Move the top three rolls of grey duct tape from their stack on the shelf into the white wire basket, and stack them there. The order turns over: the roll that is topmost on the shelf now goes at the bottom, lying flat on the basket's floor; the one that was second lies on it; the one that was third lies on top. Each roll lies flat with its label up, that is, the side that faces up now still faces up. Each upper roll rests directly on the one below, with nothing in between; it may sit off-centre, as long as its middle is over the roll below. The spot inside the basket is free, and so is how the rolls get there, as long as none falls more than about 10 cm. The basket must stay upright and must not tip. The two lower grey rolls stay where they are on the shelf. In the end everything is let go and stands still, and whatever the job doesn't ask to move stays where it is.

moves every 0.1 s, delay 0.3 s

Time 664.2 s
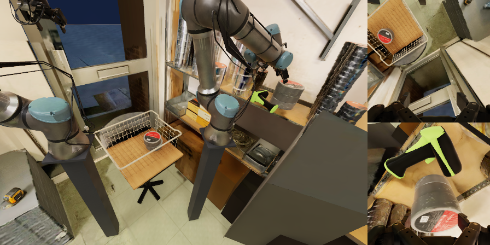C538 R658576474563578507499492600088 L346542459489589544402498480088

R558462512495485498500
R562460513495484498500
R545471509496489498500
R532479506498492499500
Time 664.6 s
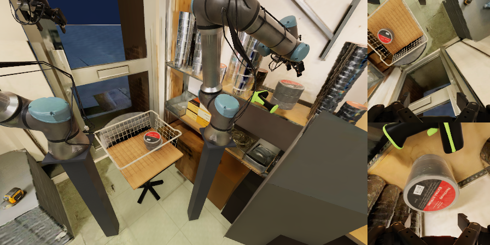C538 R674566477562577512486496599088 L346542459489589544402498480088

R519488503499495499500
R510493501
R505496501
R502498500
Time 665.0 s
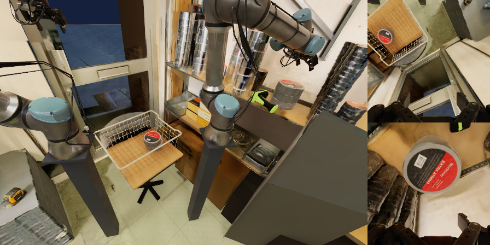C538 R685559480562577515476500597088 L346542459489589544402498480088

hold
hold
hold
hold
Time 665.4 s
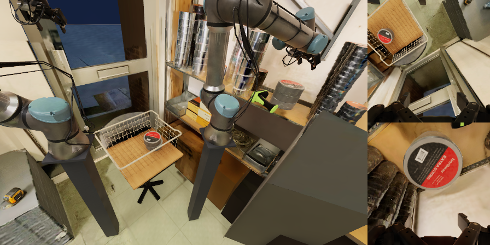C538 R687557480562577517474500597088 L346542459489589544402498480088

R502505501
R505511501
R507516502
R509521503
R510523503
R511524503
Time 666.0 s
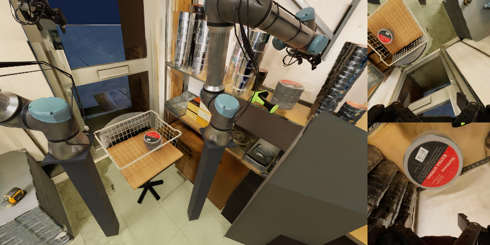C538 R688558480562577517474500597088 L346542459489589544402498480088

R511524503
R511524503
R508519502
R508519502
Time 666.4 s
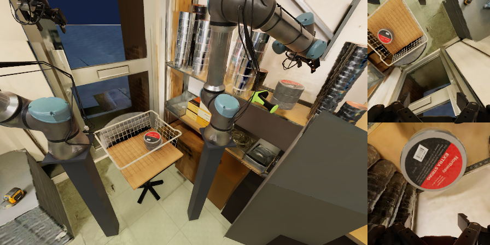C538 R690563481562577517474500597088 L346542459489589544402498480088

R508519502
R509521502
R510522502
R510523503
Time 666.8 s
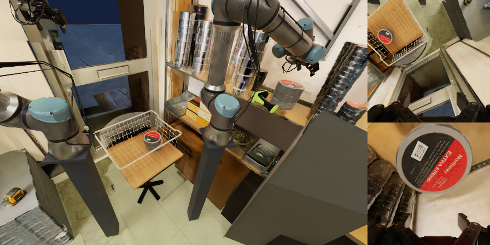C538 R693567482562577517474500597088 L346542459489589544402498480088

R511524503
R511524503
R511524503500501500500
R508520502
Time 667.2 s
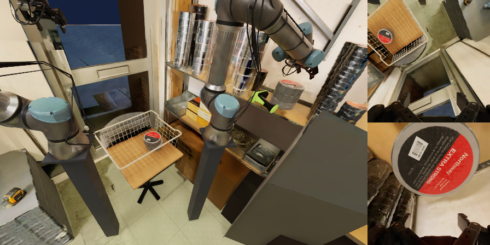C538 R695572482562577517474500597088 L346542459489589544402498480088

R507520502
R506521502
R505523502
R505522502
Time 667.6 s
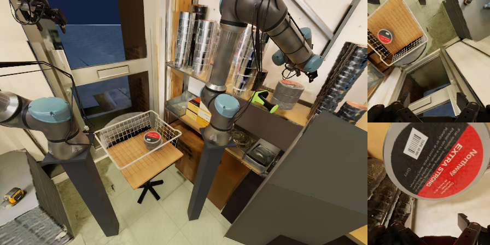C538 R698576483562576516474500597088 L346542459489589544402498480088

R503522502
R501521501
R494516499
R487512498
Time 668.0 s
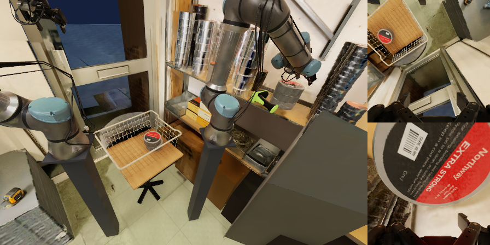C538 R699581483563576516475500597088 L346542459489589544402498480088

R481508496
R478504495
R476501495
R475501494
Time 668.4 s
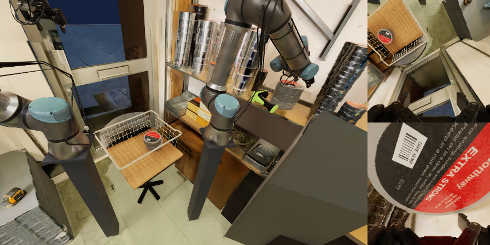C538 R699586483562577516475500597088 L346542459489589544402498480088

R474501494
R475501495
R477501495
R479502495
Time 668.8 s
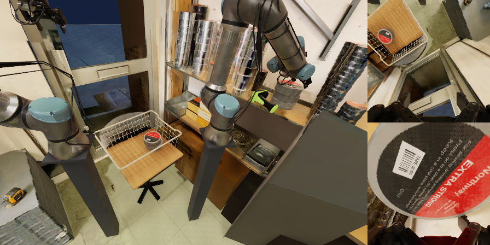C538 R694586482563576516475500597088 L346542459489589544402498480088

R481493496
R482484496
R479477496505506500500
R477473495510511500500
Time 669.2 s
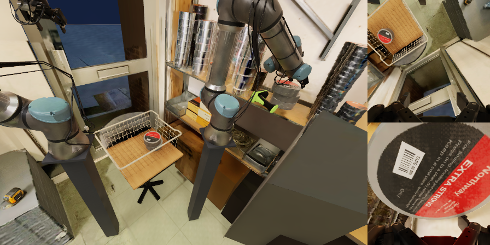C538 R689586480563576516475500597088 L346542459489589544402498480088

R474472494515517500500
R472472493519520500500
R471475493520521499500
R471477493521521498500
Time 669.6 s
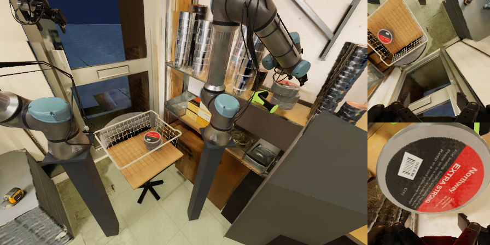C538 R684581479563576516479497598088 L346542459489589544402498480088

R471479493522521497500
R471480493522520496500
R471481493522520496500
R472482494523519496500
